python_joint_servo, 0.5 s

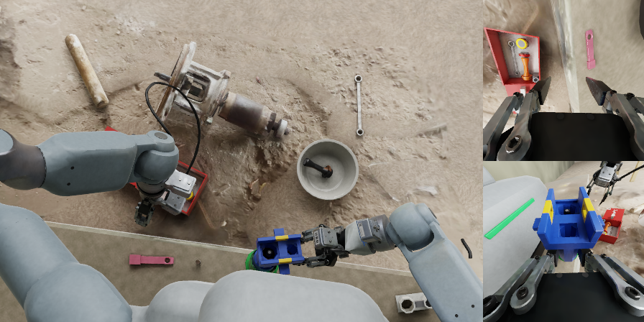R joints -67 47 -5 92 6 10 -69, 169 -47 269, -28 82 -49, 96 25 -14, 34. L joints -1 -39 89 -97 -7 38 53, 226 290 201, -28 15 -95, -94 17 31, 67. Camera 100 44 1551, 21 3 -98, 14 -99 0
right.servo_j([-1.170, 0.828, -0.088, 1.598, 0.111, 0.167, -1.205])
right.gripper.move(0.034)
left.servo_j([-0.017, -0.674, 1.545, -1.690, -0.117, 0.671, 0.924])
left.gripper.move(0.067)

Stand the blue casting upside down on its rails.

right.servo_j([-1.007, 0.791, -0.045, 1.442, 0.525, -0.121, -1.343])
right.gripper.move(0.000)
left.servo_j([-0.091, -0.485, 1.575, -2.020, 0.226, 0.654, 0.565])
